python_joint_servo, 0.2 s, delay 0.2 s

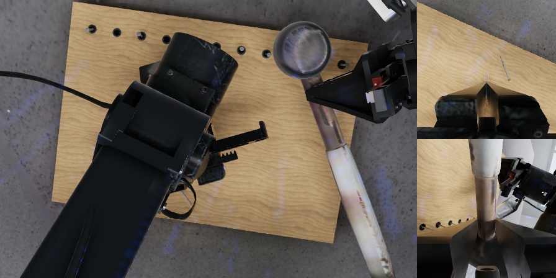R joints 3 136 96 -62 -61 -19, 390 -78 119, -17 87 -47, -13 45 88, 20. L joints -27 132 88 -57 12 -40, 305 51 42, -30 -9 -95, -25 97 -2, 1. Camera 428 4 708, -14 5 -99, -2 -100 -5
right.servo_j([0.058, 2.377, 1.673, -1.075, -1.063, -0.326])
right.gripper.move(0.020)
left.servo_j([-0.478, 2.305, 1.537, -0.999, 0.206, -0.706])
left.gripper.move(0.001)

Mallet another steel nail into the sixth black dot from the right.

right.gripper.move(0.000)
left.servo_j([-0.363, 2.046, 1.141, -0.391, 0.390, -0.301])
left.gripper.move(0.000)
